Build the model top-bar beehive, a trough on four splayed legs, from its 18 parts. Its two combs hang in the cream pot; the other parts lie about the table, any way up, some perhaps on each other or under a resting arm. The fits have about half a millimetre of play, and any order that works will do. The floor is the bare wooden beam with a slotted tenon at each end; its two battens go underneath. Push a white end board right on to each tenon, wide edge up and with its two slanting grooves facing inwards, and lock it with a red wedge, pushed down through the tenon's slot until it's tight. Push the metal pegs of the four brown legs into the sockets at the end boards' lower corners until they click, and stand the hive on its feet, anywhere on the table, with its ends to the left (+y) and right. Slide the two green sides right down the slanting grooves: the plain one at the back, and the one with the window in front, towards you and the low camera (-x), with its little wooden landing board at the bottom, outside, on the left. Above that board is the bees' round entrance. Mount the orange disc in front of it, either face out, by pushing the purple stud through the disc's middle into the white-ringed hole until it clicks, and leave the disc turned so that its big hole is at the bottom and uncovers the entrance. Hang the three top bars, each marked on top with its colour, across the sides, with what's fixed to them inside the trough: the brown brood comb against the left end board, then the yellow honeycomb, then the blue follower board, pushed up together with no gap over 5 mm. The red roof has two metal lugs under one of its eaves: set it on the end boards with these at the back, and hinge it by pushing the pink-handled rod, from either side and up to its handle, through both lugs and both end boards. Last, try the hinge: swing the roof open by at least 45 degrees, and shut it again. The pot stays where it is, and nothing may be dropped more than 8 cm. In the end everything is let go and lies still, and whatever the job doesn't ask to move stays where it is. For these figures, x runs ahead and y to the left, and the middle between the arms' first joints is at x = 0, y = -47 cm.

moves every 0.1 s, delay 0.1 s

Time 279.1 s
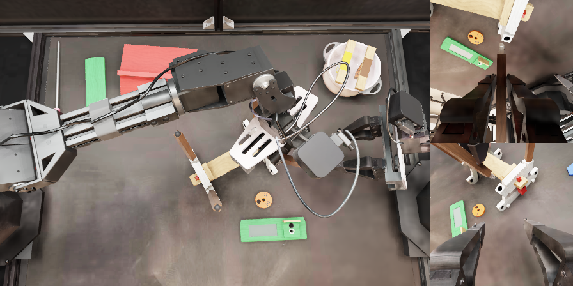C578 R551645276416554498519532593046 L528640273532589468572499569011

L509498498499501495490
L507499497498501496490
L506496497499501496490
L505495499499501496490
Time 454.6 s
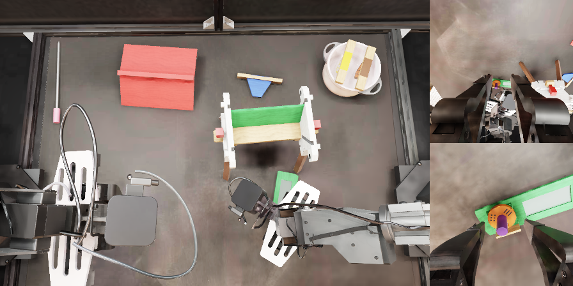C578 R532669244502600500551499586047 L466618249530595501498500600021

R498477499
R498483499
R499490499
R499495498
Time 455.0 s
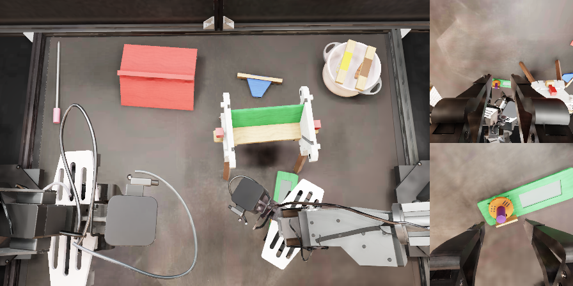C578 R531664244502600500551499586047 L466618249530595501498500600021

R498495498
R498495499
R498496499
R499497499
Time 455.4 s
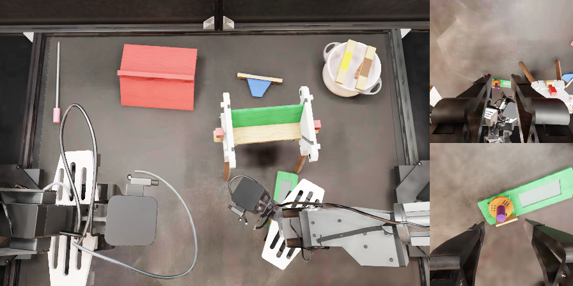C578 R531663244502600500551499586047 L466618249530595501498500600021

R499498499
hold
hold
hold
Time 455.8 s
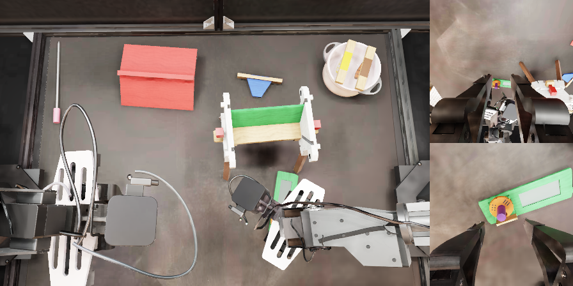C578 R531663244501600500551500586047 L466617249530595501498500600021

hold
R506501499501494500511
R511502500501487500511
R517504500502482500507
R521505501502480499500
